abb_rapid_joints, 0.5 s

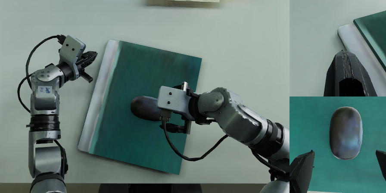R joints -51 -50 38 -28 36 66 41, 242 -41 91, 7 57 -82, 98 -17 -4, 80. L joints -42 32 0 31 -5 31 -46, 409 160 43, 64 -53 -55, -59 -80 9, 0. Camera 144 10 702, 21 0 -98, 1 -100 0
T_ROB_R: MoveAbsJ [-51.2,-50.2,37.6,-28.0,36.4,65.8,40.9], vmax, fine, tool0;
T_ROB_R: g_MoveTo 79.8;
T_ROB_L: MoveAbsJ [-41.8,32.2,-0.2,30.6,-5.1,30.6,-46.1], vmax, fine, tool0;
T_ROB_L: g_MoveTo 0.0;

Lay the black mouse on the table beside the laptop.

T_ROB_R: MoveAbsJ [-53.7,-49.0,39.0,-26.7,35.4,65.7,41.5], vmax, fine, tool0;
T_ROB_L: MoveAbsJ [-42.2,31.8,-0.6,32.9,-4.7,28.4,-46.1], vmax, fine, tool0;
